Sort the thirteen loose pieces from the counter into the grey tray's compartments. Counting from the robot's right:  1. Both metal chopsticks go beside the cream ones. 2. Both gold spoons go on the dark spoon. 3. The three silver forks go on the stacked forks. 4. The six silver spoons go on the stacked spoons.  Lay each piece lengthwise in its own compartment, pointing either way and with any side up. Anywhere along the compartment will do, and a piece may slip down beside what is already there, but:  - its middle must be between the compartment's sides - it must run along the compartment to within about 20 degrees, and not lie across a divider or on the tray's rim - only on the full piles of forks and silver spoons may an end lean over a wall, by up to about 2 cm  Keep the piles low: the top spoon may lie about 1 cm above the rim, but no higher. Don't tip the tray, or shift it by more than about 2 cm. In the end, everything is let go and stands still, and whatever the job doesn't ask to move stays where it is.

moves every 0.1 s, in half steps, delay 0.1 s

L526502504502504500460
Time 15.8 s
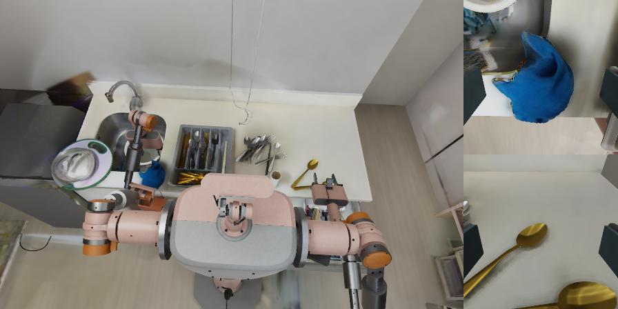C561 R613792386507535593600498493078e614768233 L405792412500600499600500497078e396772353

R504504500 L554500512506508498460
R504504500 L590502518508516496460
L616506522510520496474
L630506522510522494490
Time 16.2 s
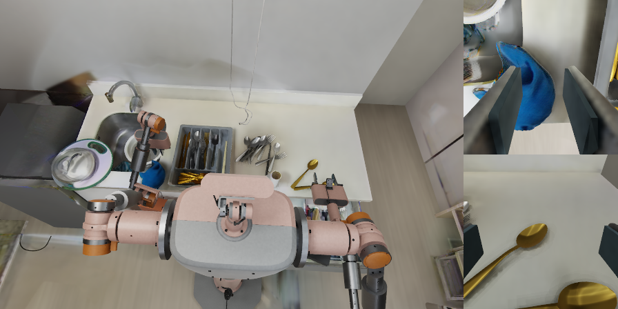C561 R613792386507535594600498493078e614768233 L418793415501600502599499489024e401772353

L632506522510522494500
L630506522512522496500e526488518
L630504522512522496500e518484524
L630504522510524496500
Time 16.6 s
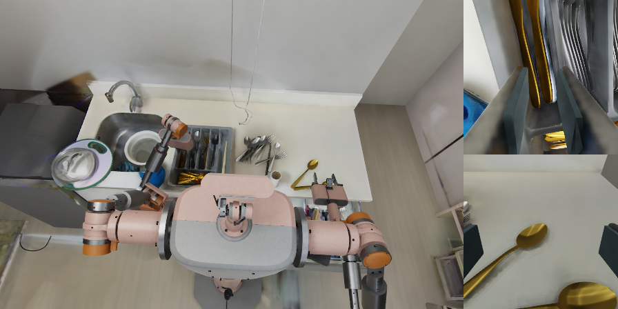C561 R613792386507535594600498493078e614768233 L445796418506599509597497474018e410772355

L630506522510522496500
L630506522510522496500e530474530
L630504522510522496500e522466538
L628504522512524496500
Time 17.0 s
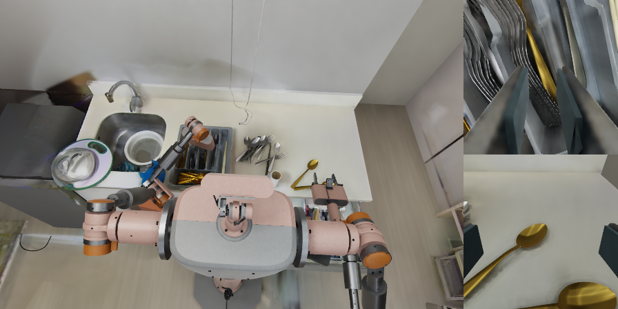C561 R613792386507535594600498493078e614768233 L471798423510598515591496459018e418767360

L628504522512522496500
L628504520510522496500e540454538
L630504520510522494500e536446544
L626504524512522496500
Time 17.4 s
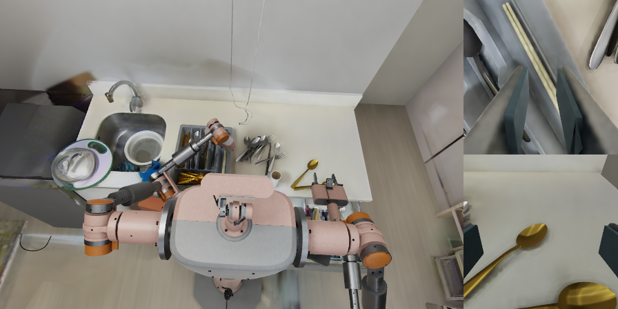C561 R613792386507535594600498493078e614768233 L498800427517597520583497444018e427760366

L626504522510520496500
L612518518508518496500
L596536516508516498500
L550548512506508500500
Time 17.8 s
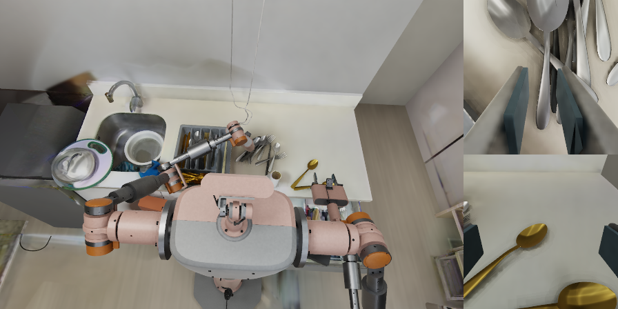C561 R613792386507535594600498493078e614768233 L523804430524594523574498433018e436750371

L508554510
L498532504
L500508502
L502498504
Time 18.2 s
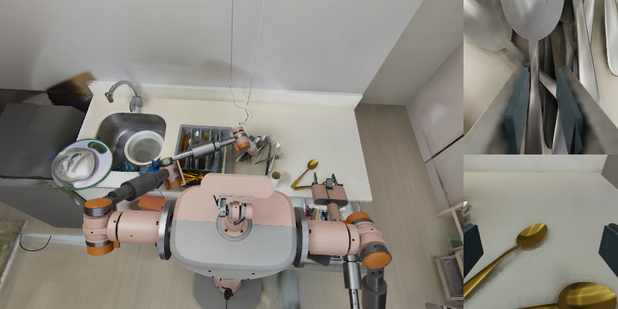C561 R613792386507535594600498493078e614768233 L526813431523594524572500431018e437746374

L502496504
L502496502
L502496502
hold
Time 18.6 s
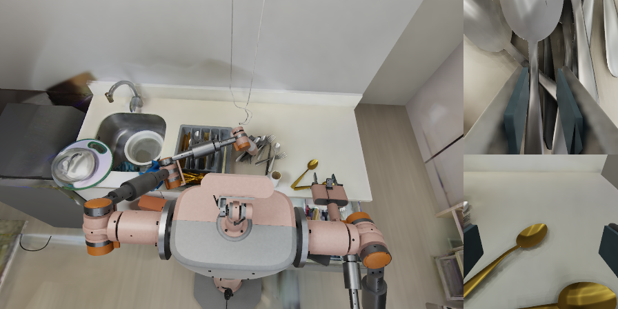C561 R613792386507535594600498493078e614768233 L526813432523594524572500431018e437745374

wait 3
L492506502
L486510504
L488516502e500526482
L496520500e506524480
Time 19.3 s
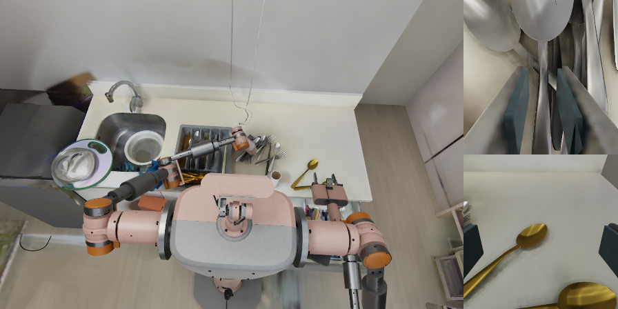C561 R613792386507535594600498493078e614768233 L525813433523594525573500431018e436746374

L500512498500498498482
L500504498500500500482
L500502500500500500485
L500500500500500500486
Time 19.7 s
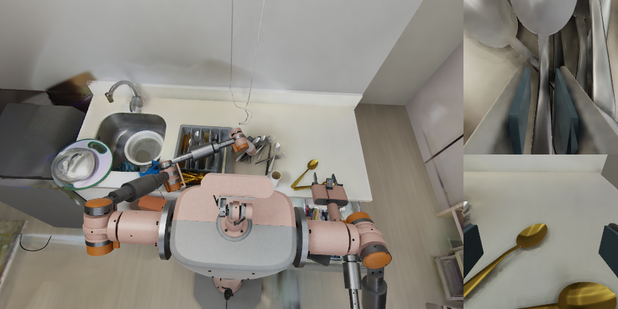C561 R613792386507535594600498493078e614768233 L525815432524594525573500431015e436749372

L498500500500500500486
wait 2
L500500500
L500496500
hold
L500500502
L500502500500500500495
hold
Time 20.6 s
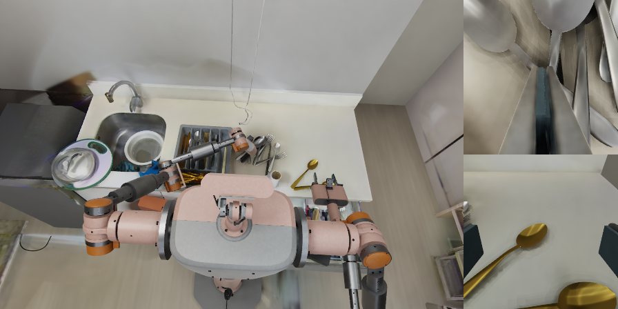C561 R613792386507535594600498493078e614768233 L525814433524594525573500431000e436749372

hold
hold
hold
L500490500
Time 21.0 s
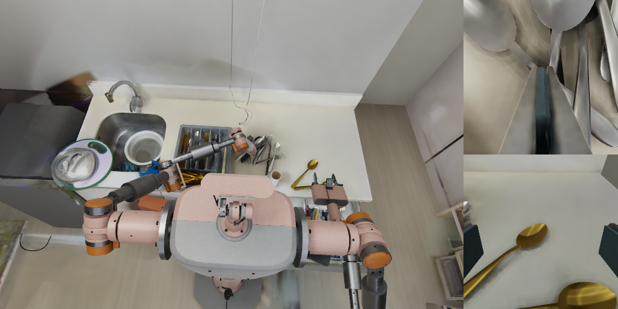C561 R613792386507535594600498493078e614768233 L525814433524594525573500431000e436749372

L500478500
L500474500500500500517
L500474502500500500517
L500486502500500500506
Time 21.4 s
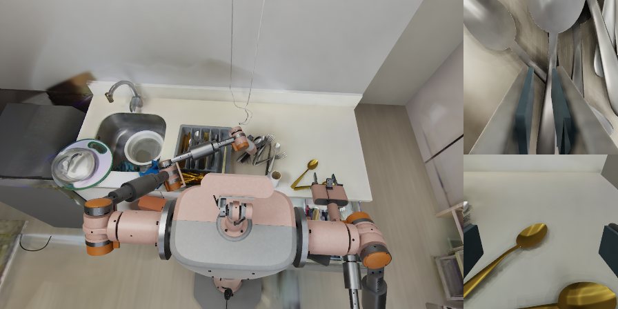C561 R613792386507535594600498493078e614768233 L525812432524594525572500431014e436748373

L500496500
hold
hold
hold
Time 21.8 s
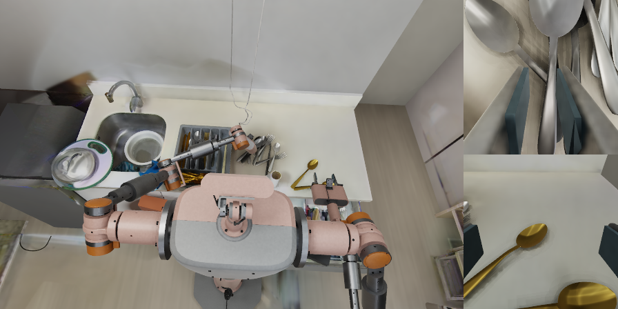C561 R613792386507535594600498493078e614768233 L525810432524594525572500431017e436747373

hold
L514502508502504494500
L526506516506506488500
L528506518506504488500
L524508516506504488500e504516486
L514504510504504492500e504514488
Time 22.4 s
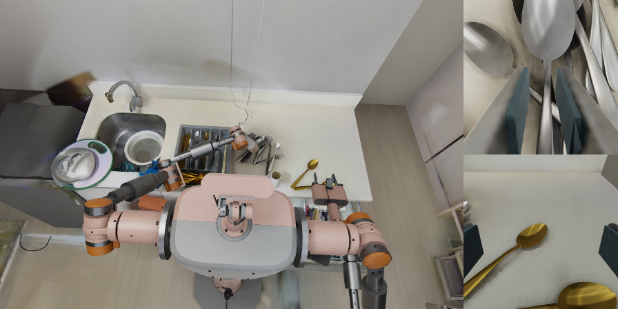C561 R613792386507535594600498493078e614768233 L530811436531591528570498429017e436748373

L504502500
hold
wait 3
L502506502
L502514502
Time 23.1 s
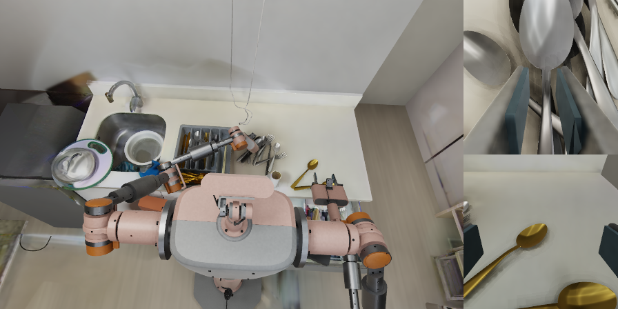C561 R613792386507535594600498493078e614768233 L531811436534590528569497428017e436750371

L502516502
L502516502
L500510502500500502483
L498504500500500502483
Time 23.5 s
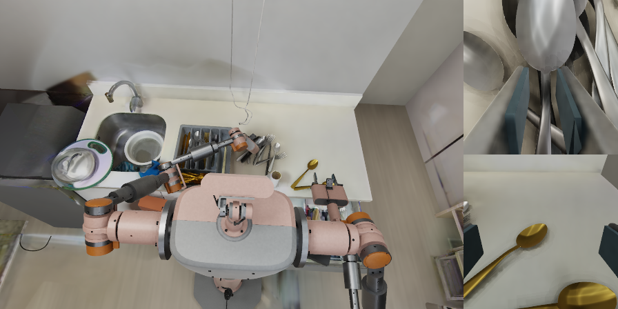C561 R613792386507535594600498493078e614768233 L532814437534590528569496428009e436750371

hold
hold
hold
hold
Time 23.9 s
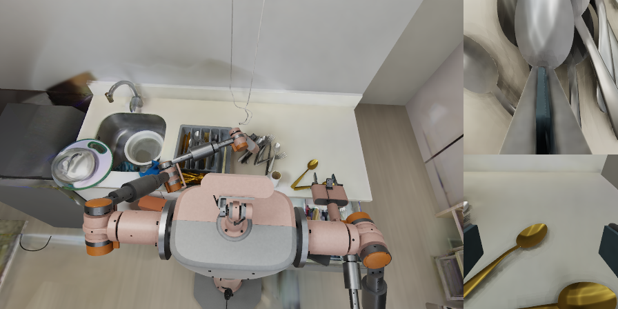C561 R613792386507535594600498493078e614768233 L532814437534590528569497427000e437749372

L500492500500500500514
L500484500500500500514
L500488502500500500505
L502496502
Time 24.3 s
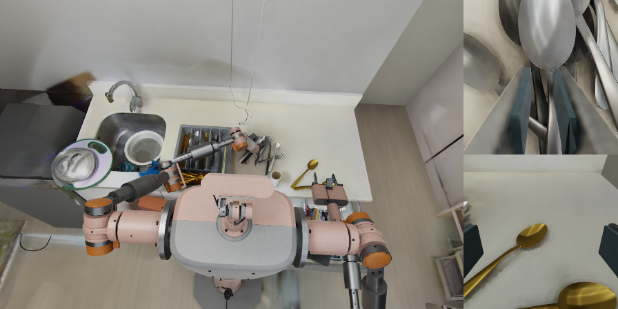C561 R613792386507535594600498493078e614768233 L532813436534590528569497428014e436749372

hold
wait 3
L502502494482494490500
L508504490464490482500
L504506494472492488500
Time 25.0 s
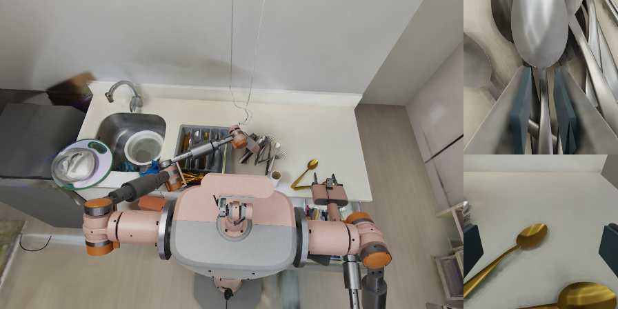C561 R613792386507535594600498493078e614768233 L532813435537591520570487430014e436748373

L496506500488496494500
hold
hold
hold
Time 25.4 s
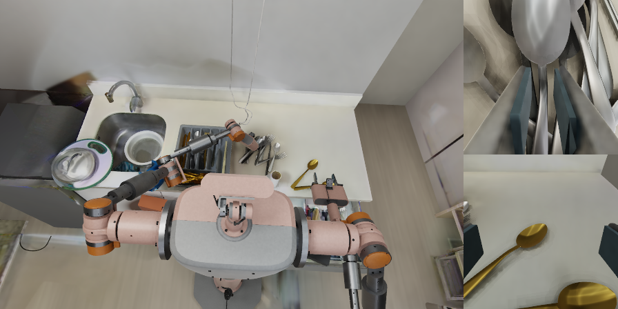C561 R613792386507535594600498493078e614768233 L532814435541590513571478433014e436744376

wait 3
L498498502
L496498504
L496502504506500506500
L496508502510500512500
L498506500508500508500
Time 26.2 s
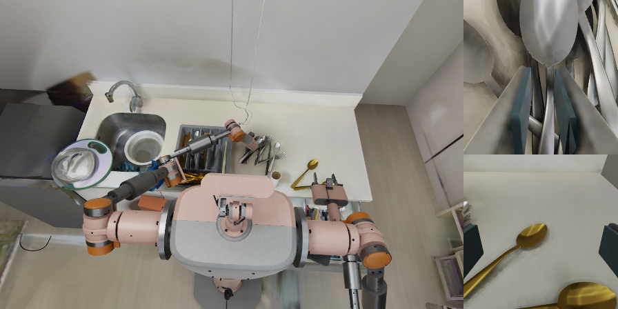C561 R613792386507535594600498493078e614768233 L531814436539591516572481433014e436744376

hold
hold
hold
hold
